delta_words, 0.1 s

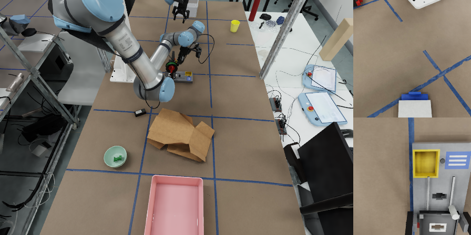R 6 893 1089, -40 92 4, -9 0 -100, 29. L 15 861 1581, -26 88 -39, -83 1 56, 87. Camera 1010, 0 82 57, 100 0 0

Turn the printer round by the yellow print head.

R right 5 down 1 away 3 cw 11 close 29 L right 0 tipaway 0 open 1
